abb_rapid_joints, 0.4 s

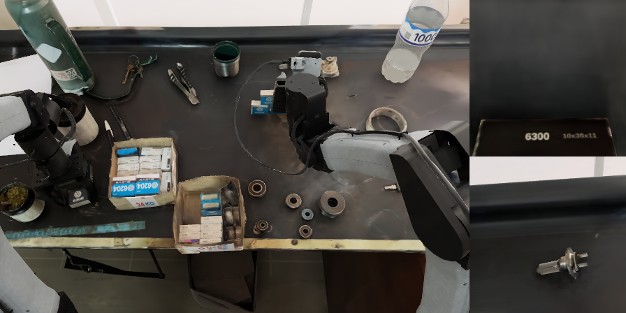R joints 29 118 67 34 27 11, 525 -107 131, 96 1 -26, 0 -100 -4, 48. L joints 14 114 75 -66 2 -6, 285 377 20, -24 -9 -97, 34 -94 0, 67. Camera -3 0 708, 49 3 -87, 2 -100 -3
T_ROB_R: MoveAbsJ [29.0,117.8,66.7,34.0,27.4,10.8], vmax, fine, tool0;
T_ROB_R: g_MoveTo 48.1;
T_ROB_L: MoveAbsJ [14.3,113.5,74.9,-66.2,1.8,-5.6], vmax, fine, tool0;
T_ROB_L: g_MoveTo 66.6;

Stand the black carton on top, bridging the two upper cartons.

T_ROB_R: MoveAbsJ [29.0,117.8,66.7,33.8,27.3,10.8], vmax, fine, tool0;
T_ROB_R: g_MoveTo 47.7;
T_ROB_L: g_MoveTo 61.4;
